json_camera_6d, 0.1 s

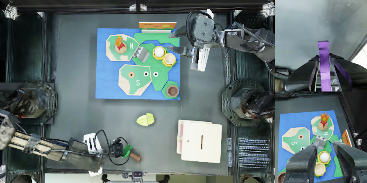R 96 -143 547, -80 -14 58, 14 -99 -4, 23. L -203 239 778, -31 10 95, 18 98 -5, 15. Camera 861, -2 -5 -100
{"right": {"position": [0.096, -0.143, 0.547], "rotation": [-0.582, -0.049, -0.812, 0.145, -0.989, -0.044], "gripper": 0.023}, "left": {"position": [-0.203, 0.239, 0.778], "rotation": [0.934, -0.156, 0.322, 0.181, 0.982, -0.047], "gripper": 0.015}}

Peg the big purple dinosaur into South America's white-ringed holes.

{"right": {"position": [0.094, -0.140, 0.545], "rotation": [-0.576, -0.016, -0.817, 0.124, -0.990, -0.069], "gripper": 0.023}, "left": {"position": [-0.201, 0.238, 0.766], "rotation": [0.931, -0.154, 0.332, 0.183, 0.982, -0.057], "gripper": 0.000}}
